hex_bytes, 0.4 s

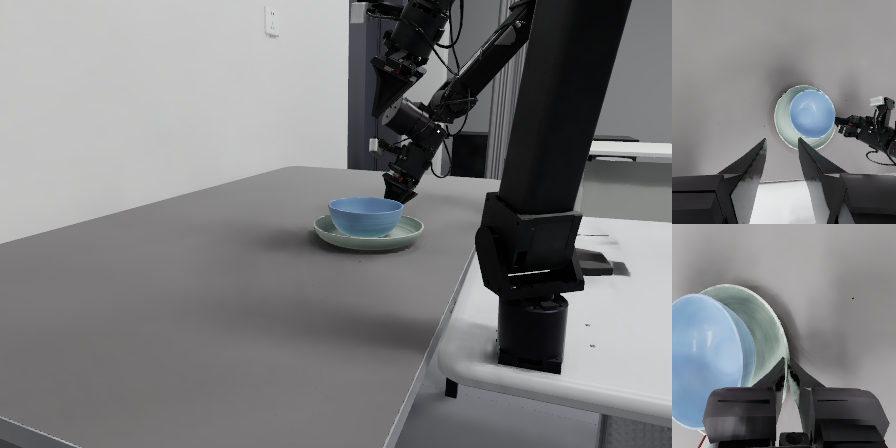R 100 218 904, -49 86 -13, 37 34 86, 4. L 65 11 689, -38 87 33, 35 -20 92, 32. Camera 247, 0 26 97, 100 0 0

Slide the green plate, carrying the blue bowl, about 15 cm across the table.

8107E77B57E58187E0B038008008008008008009FC
